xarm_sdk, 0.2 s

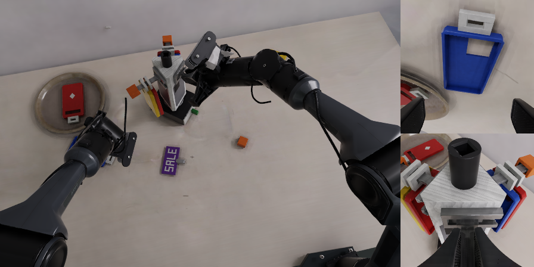R 503 -44 179, 50 61 -62, 77 -63 0, 12. L 421 243 69, 30 44 -84, -90 42 -9, 79. Camera 116 11 764, 37 -8 -92, -21 -98 0
right.set_servo_cartesian([503.0, -44.4, 178.8, -179.9, -51.6, 50.6])
right.set_gripper_position(99)
left.set_servo_cartesian([421.3, 242.8, 68.6, -173.7, 31.8, -112.0])
left.set_gripper_position(677)

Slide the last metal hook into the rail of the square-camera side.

right.set_gripper_position(0)
left.set_servo_cartesian([425.3, 252.0, 66.1, -177.2, 37.0, -115.4])
left.set_gripper_position(681)
